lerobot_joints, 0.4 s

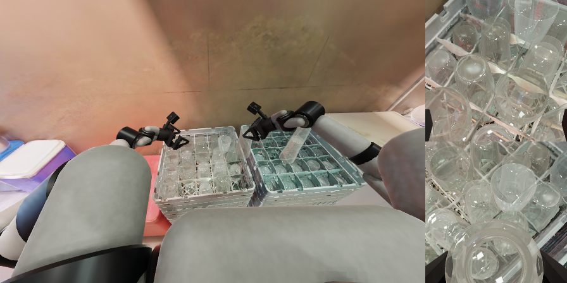R joints -16 53 -17 -130 36 56 -27, 523 -109 999, 40 57 -72, 80 -60 -2, 58. L joints -4 57 -7 -114 30 26 -44, 554 202 949, 46 -67 -58, -82 -58 2, 89. Torso joints 688. Base. Camera 64 61 1410, 70 -1 -71, -2 -100 0
{"right_j1.pos": -16.1, "right_j2.pos": 52.9, "right_j3.pos": -17.4, "right_j4.pos": -130.2, "right_j5.pos": 35.6, "right_j6.pos": 55.8, "right_j7.pos": -27.4, "right_grip.pos": 64, "left_j1.pos": -4.1, "left_j2.pos": 57.0, "left_j3.pos": -6.5, "left_j4.pos": -114.2, "left_j5.pos": 29.8, "left_j6.pos": 26.3, "left_j7.pos": -43.9, "left_grip.pos": 99, "t1.pos": 688.3, "forward.pos": 0.0, "left.pos": 0.0, "turn_left.pos": 0.0}

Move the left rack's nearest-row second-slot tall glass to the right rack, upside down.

{"right_j1.pos": -18.0, "right_j2.pos": 56.7, "right_j3.pos": -16.5, "right_j4.pos": -123.1, "right_j5.pos": 34.6, "right_j6.pos": 49.0, "right_j7.pos": -34.1, "right_grip.pos": 18, "left_j1.pos": -8.9, "left_j2.pos": 50.0, "left_j3.pos": -13.8, "left_j4.pos": -114.3, "left_j5.pos": 24.7, "left_j6.pos": 32.9, "left_j7.pos": -39.3, "left_grip.pos": 100, "t1.pos": 688.3, "forward.pos": 0.0, "left.pos": 0.0, "turn_left.pos": -0.1}
